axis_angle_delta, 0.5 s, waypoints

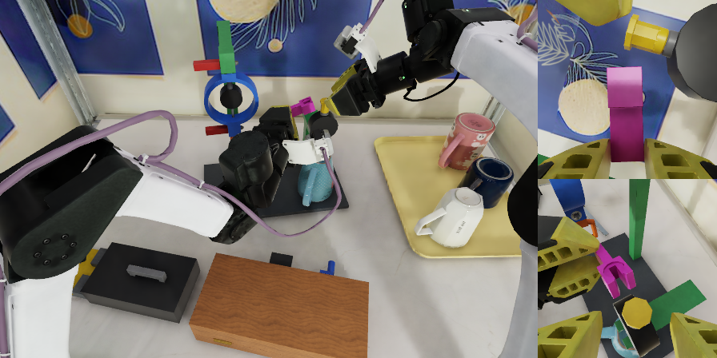R 466 -97 268, 29 77 -56, 94 -33 2, 41. L 453 -13 234, 96 -26 14, 6 -28 -96, 20. Camera -81 -9 606, 70 4 -71, 5 -100 -1

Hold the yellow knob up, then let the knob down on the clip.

right position: 0.6 0.8 -1.4; rotation: -0.02 1.00 0.00 1.4; gripper: 4.2
left position: 0.0 0.0 0.0; rotation: -0.70 -0.71 0.00 0.1; gripper: 0.6
